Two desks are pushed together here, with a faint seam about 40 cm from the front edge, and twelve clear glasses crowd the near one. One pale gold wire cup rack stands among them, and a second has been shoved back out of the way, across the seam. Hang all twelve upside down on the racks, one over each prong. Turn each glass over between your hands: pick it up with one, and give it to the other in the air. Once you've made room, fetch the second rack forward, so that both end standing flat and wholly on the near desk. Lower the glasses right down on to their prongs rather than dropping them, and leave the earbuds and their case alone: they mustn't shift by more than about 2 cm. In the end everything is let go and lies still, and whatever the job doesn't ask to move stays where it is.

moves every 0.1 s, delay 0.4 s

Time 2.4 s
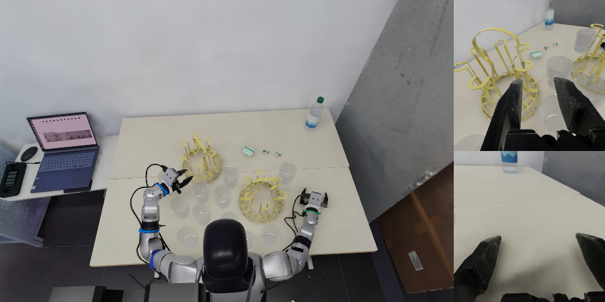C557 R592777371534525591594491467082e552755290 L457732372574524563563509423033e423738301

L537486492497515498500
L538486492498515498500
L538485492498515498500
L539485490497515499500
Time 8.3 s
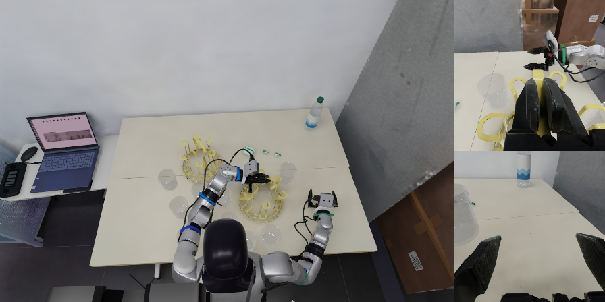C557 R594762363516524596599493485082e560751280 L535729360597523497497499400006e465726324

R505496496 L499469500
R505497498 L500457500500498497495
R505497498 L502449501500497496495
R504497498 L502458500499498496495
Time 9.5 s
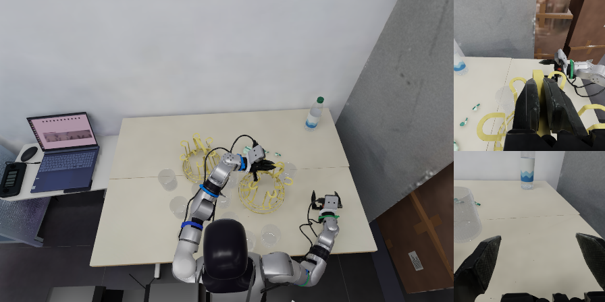C557 R595760362512524596599494489082e562750279 L537704363595529511512499401006e470707324

L511479513500478496495
L508481513500477496495
L506484510501478496495
L505484507501479496495
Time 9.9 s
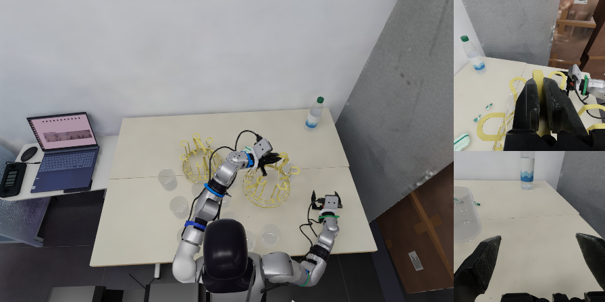C557 R595760362512524596599494489082e562750279 L542697368590528533534500406006e476700321

L501485505502480496495
L499486503502480496495
L495486502503481496495
L493488502502481496495
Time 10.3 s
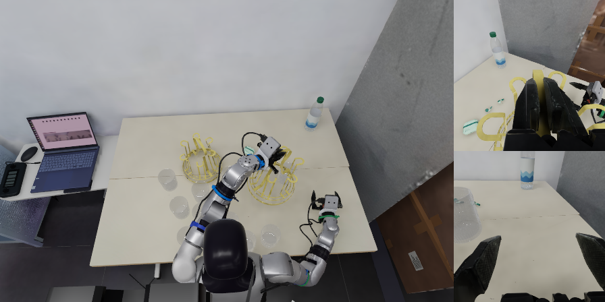C557 R595760362512524596599494489082e562750279 L545696372577530556559500419006e481698318

L490491499502482496495
L487493498502482496495
L482496497502482496495
L479497495503482496495
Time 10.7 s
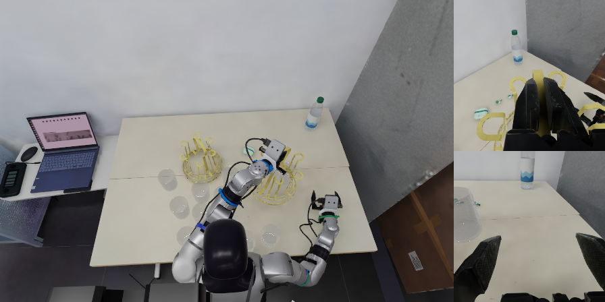C557 R595760362512524596599494489082e562750279 L545696372562529573576502435006e485701316

L475505491502482497495
L470509489503481497495
L473517489503484497495
L476522493504485497495
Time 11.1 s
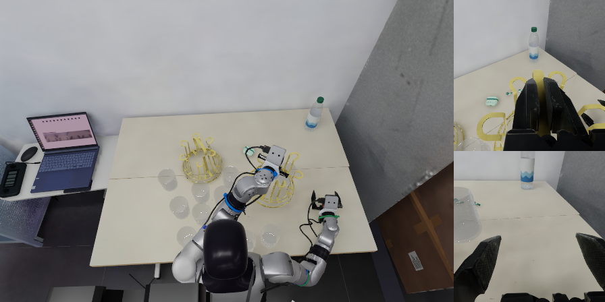C557 R595760362512524596599494489082e562750279 L541698370545529584588502452006e489708314

L482514497506488499495
L489516497506491499495
L494520497506492499495
L497518497504494499495
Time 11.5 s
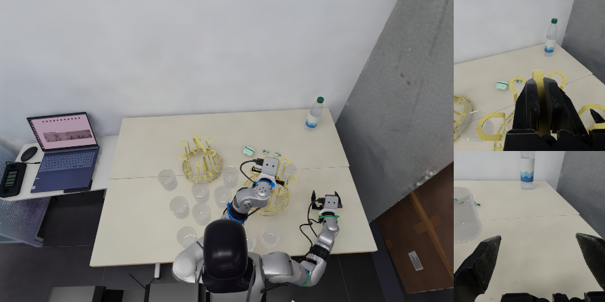C557 R595760362512524596599494489082e562750279 L532708367529530591595499470006e492721311

L501512496505497499495
Re500500500 L503502496505499498495e496510498
Re500500500 L504500497504500498495e496506501
L505501497504500498495
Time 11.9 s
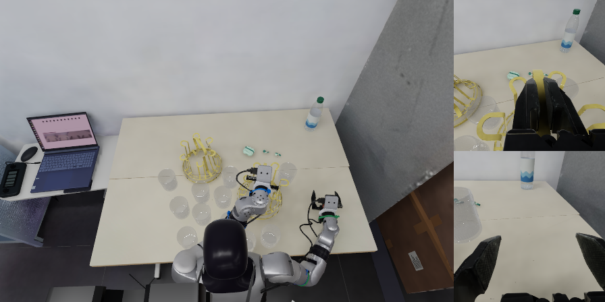C557 R595760362512524596599494489082e562750279 L528719367518530594598502481006e491730308

Re500500500 L506503495502502498495e496506501
Re500500500 L506502496e496504502
L505502496502501498495
Re500500500 L505502496502501497495e496504501
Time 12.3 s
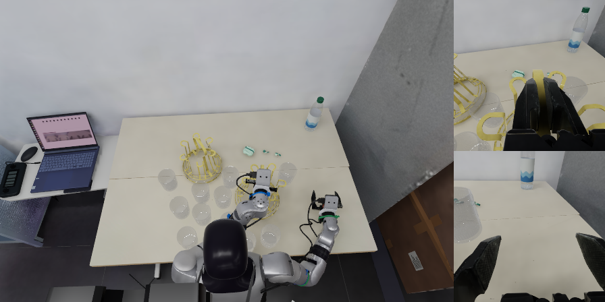C557 R595760362512524596599494489082e562750279 L527721367515526595599502484006e490734308

Re500500500 L505500496e496502503
L504502497
Re500500500 L505501497e497502502
L506504496
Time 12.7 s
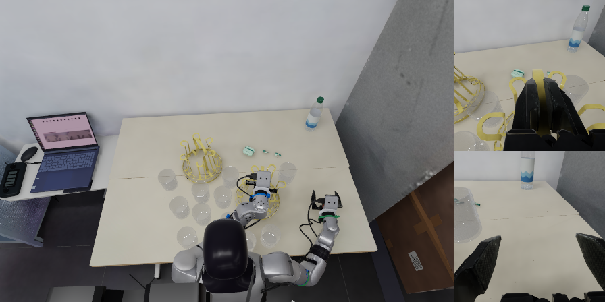C557 R595760362512524596599494489082e562750279 L527724367515527595599502484006e488736308

Re500500500 L505501496e497502501
L504503497
Re500500500 L503501497e497501502
L504503497
